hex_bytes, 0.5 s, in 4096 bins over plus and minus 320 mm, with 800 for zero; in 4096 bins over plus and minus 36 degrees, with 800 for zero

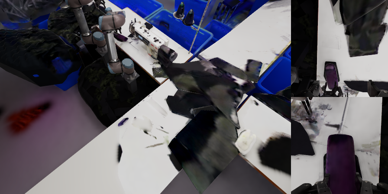R -361 1290 1598, 28 94 -21, -58 0 -82, 50. L -559 1103 1827, 45 82 -36, 62 1 79, 87. Camera 1360, -1 89 45, 100 1 0

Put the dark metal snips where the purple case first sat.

8098037FD8008008006D4800800800800800800000
